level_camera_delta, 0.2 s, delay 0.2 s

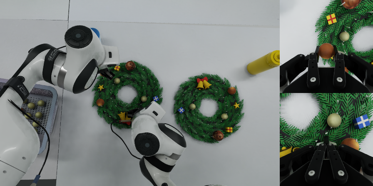R 16 834 51, -4 93 35, 100 2 6, 0. L -150 769 206, 0 100 -1, 77 0 -64, 34. Camera 867, 1 99 15, 100 -1 0

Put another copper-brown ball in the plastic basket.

R507511499499501498501 L500498502501500500499
